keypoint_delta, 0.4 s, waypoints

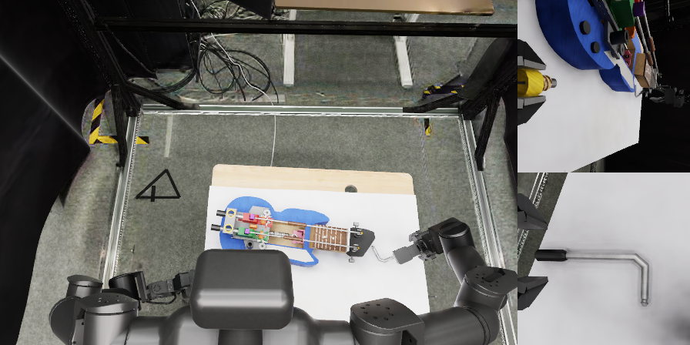R 583 1299 216, 13 99 5, -39 0 92, 54. L -120 1320 106, 90 39 19, 22 -3 -98, 30. Camera 1364, 2 93 36, 100 -2 0

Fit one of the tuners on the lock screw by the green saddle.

R500500500501500496498500504 L455432504476519569477529504
